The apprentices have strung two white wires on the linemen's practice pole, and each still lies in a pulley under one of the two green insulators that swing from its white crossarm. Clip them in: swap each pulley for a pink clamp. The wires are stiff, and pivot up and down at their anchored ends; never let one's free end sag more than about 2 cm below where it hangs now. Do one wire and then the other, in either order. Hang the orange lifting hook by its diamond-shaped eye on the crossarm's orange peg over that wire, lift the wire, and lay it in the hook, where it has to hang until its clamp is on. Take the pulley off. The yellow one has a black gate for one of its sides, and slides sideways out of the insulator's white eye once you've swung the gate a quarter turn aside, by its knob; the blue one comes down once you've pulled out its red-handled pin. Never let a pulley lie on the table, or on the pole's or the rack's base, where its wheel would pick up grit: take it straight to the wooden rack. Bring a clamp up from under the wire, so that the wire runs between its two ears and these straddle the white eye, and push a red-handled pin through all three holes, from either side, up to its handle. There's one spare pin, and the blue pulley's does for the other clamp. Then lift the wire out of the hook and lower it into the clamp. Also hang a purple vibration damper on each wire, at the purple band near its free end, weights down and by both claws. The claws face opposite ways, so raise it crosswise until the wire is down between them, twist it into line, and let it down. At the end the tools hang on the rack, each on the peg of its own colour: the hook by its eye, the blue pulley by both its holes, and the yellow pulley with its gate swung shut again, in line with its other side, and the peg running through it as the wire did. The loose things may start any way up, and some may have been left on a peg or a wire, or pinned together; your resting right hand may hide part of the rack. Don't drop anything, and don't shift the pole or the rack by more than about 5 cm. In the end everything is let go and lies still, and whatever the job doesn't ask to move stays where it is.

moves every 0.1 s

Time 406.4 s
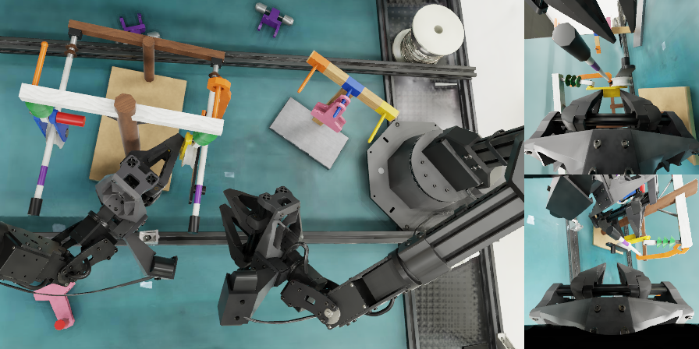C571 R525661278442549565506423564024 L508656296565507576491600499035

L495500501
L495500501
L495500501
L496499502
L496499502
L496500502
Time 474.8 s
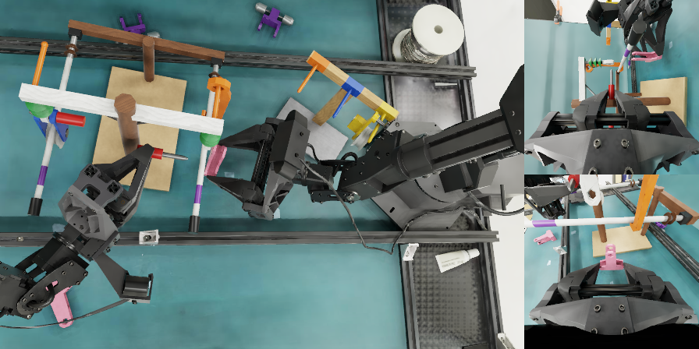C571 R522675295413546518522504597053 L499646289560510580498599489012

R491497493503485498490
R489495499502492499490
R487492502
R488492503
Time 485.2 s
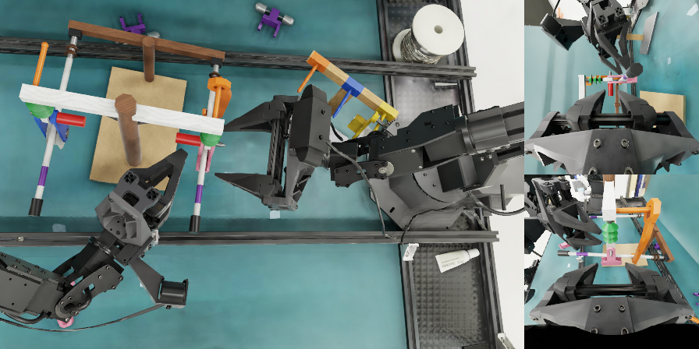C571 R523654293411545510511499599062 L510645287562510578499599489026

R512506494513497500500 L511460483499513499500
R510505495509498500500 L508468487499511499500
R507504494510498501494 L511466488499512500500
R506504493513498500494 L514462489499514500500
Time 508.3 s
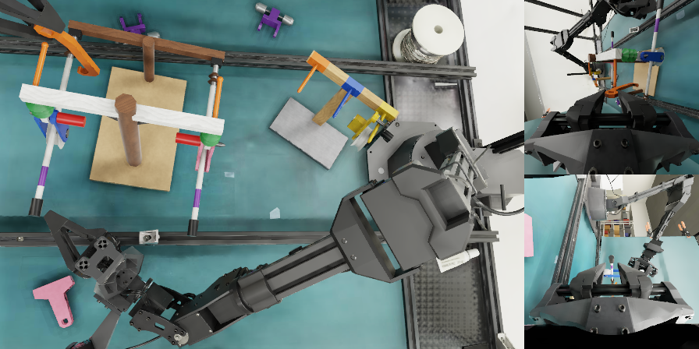C571 R469657269419500559500400500027 L471628317580549465450586505026

L498506497
L499505497
L499504499
L499502499
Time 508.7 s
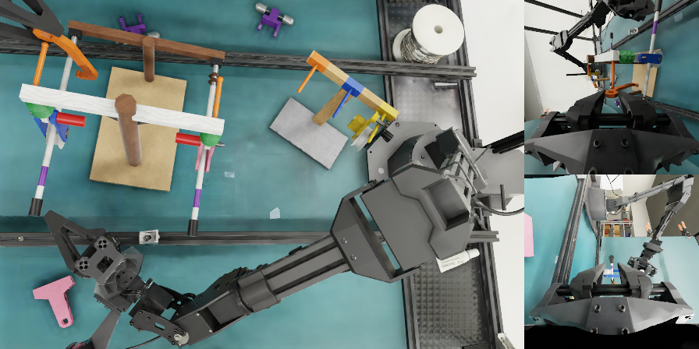C571 R468657269419501559500400500027 L471629317580549465449586505026

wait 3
L500502498
L500502497
L500501497
L500502496
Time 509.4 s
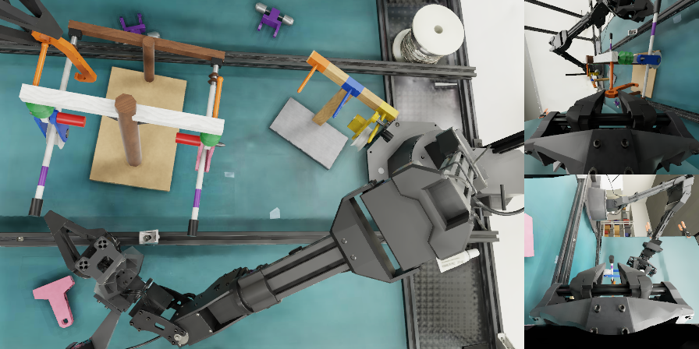C571 R468657269419501559500400500027 L470630316580549465449586504026

L500502493
L501500491501501501490
L501500490
L501501490
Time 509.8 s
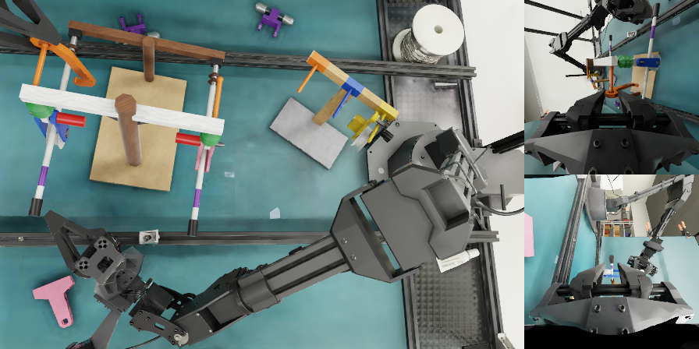C571 R468658269419501559500400500027 L470630314580549465449586505026

L500501491500500502490
L500501491
L500501493
L501502495
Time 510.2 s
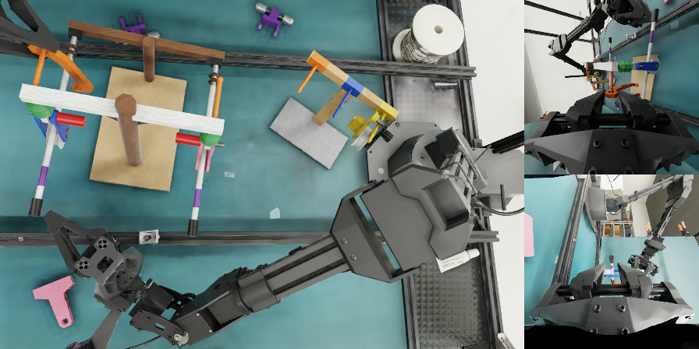C571 R468658269419501559500400500027 L470630312579550465448585505026

L500502497
L500502498
L501502498
L501501498
L501502498
L501501498
L501502498
L501502498
L501502498
L501501498
L501502498
L501502498
L501501499
hold
L501501498
L501501498
L501501498
L500501499
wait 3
R495500503 L500503499499500504490
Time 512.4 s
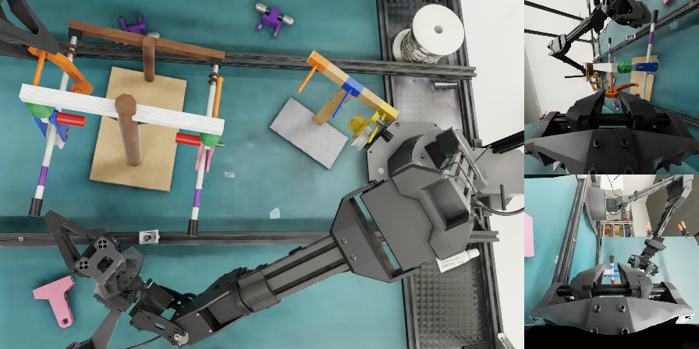C571 R468658269419501559500400501027 L470630312579551465447585505026

R491500506 L501504499500500507490
R487500509 L502501500501501505490
R486500513 L501501500501501503490
R485500516502501500500 L501501502501501502514
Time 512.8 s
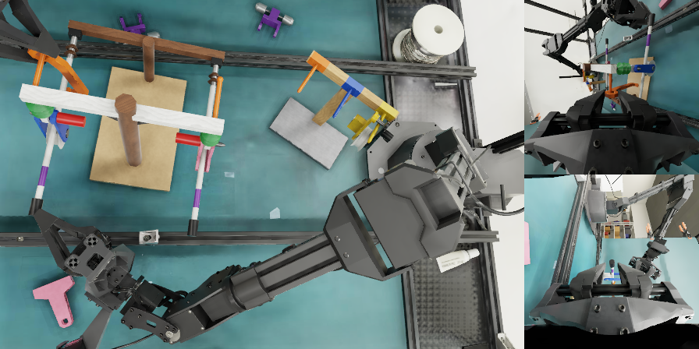C571 R465658270418501558500400501027 L470631311576555465443582504027

R485499515 L501501502501501501514
R490499511 L502501501501501500510
R495499507 L502499502
R497499505 L495494505
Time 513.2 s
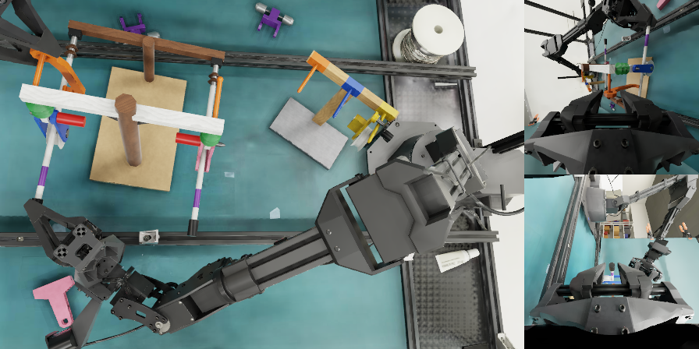C571 R462658272419500558500400500027 L469631311575556464442581505038

R498499503 L489489507
R498496503 L483485510
R499491503 L482482512
R499488504 L489486509
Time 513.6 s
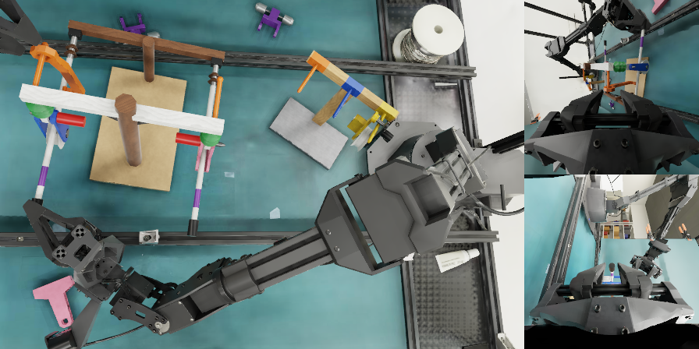C571 R462658272418500558499400499027 L464628313575556464442581505038

R500482504 L496491506
R500476505 L500494504
R500469506 L501495504
R500468507 L501495504
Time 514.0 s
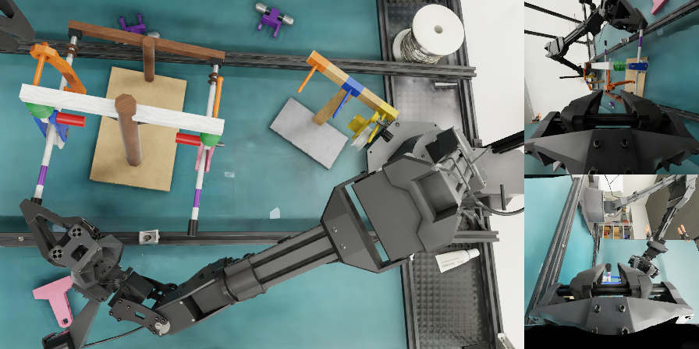C571 R462654272418501558498400499027 L463627313575556464442581505038

R500469508 L501495504
R500469509 L501495504
R501470509 L501495504
R501476509 L501495504
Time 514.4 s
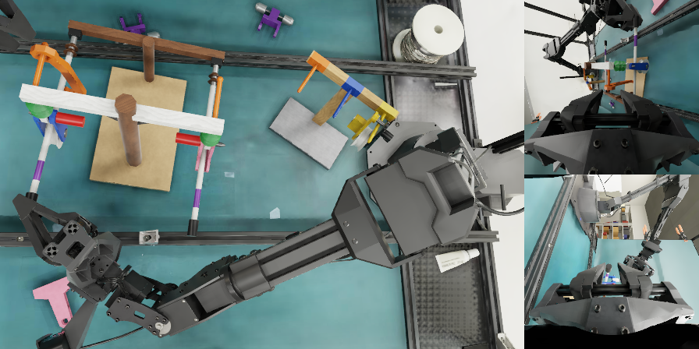C571 R462647272418500558499400499027 L463627313575556464442581505038

R501482508 L501495504
R501487507 L501497503
R501488507 L500498502
R501491506
